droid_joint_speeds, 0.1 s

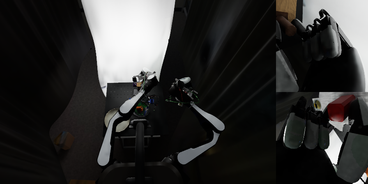R joints 9 -59 61 122 82 151, 451 -337 214, -4 -4 -100, -88 47 2, 26, tips 39 97 69, 43 48 76, 23 76 1, 39 72 -12, 53 71 -25. L joints 2 -132 140 50 49 34, 603 -41 151, -13 -1 -99, 99 -8 -13, 22, tips 33 -97 75, 36 -53 81, 15 -76 10, 30 -76 -4, 44 -76 -15. Camera -127 35 1157, 54 -3 -84, -4 -100 1

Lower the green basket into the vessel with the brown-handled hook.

[0.00, 0.00, 0.00, 0.00, 0.00, 0.00, 1.00, 0.000, 0.000, 0.000, 0.000, 0.000, 0.000, 0.000, 0.000, 0.000, 0.000, 0.000, 0.000, 0.000, 0.000, 0.000, 0.00, 0.00, 0.00, 0.00, 0.00, 0.00, 0.68, 0.000, 0.000, 0.000, 0.000, 0.000, 0.000, 0.000, 0.000, 0.000, 0.000, 0.000, 0.000, 0.000, 0.000, 0.000]
